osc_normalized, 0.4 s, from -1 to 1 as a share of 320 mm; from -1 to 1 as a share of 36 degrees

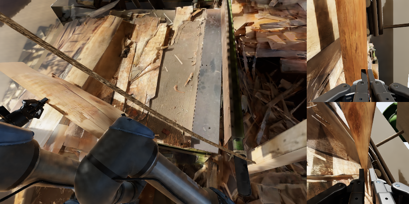R 444 197 162, 77 64 -3, 33 -36 87, 9. L 415 590 269, 94 -23 -26, 23 -15 96, 4. Camera 161 -121 861, 48 22 -85, 23 -97 -12

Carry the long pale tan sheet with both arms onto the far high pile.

[0.018, 0.038, -0.013, -0.019, -0.031, 0.075, 1.00, -0.041, 0.035, -0.034, -0.026, -0.025, 0.065, 1.00]
